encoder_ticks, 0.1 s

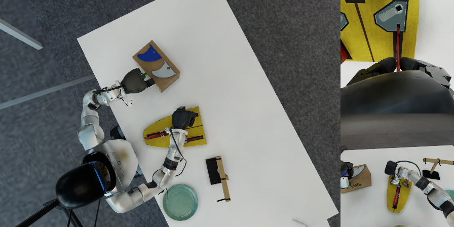R joints -53 -11 47 29 -82 -19 6, 388 55 75, 43 -9 -90, 18 98 -1, 2, tips -20 77 118, -20 95 119, -53 48 55. L joints 0 50 20 -43 49 18 -53, 266 255 196, 29 -7 -96, 94 -19 29, 0, tips 20 79 117, 25 96 115, 58 47 55. Camera 298 64 1049, 2 4 -100, 92 -40 0
1451,1926,2578,2383,1111,1833,2118,2,-20,77,118,-20,95,119,-53,48,55,2050,2615,2280,1555,2607,2253,1440,0,20,79,117,25,96,115,58,47,55

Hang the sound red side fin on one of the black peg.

1450,1921,2558,2378,1143,1818,2136,0,-20,77,118,-20,95,119,-53,48,55,2050,2615,2280,1555,2607,2253,1440,0,20,79,117,25,96,115,58,47,55
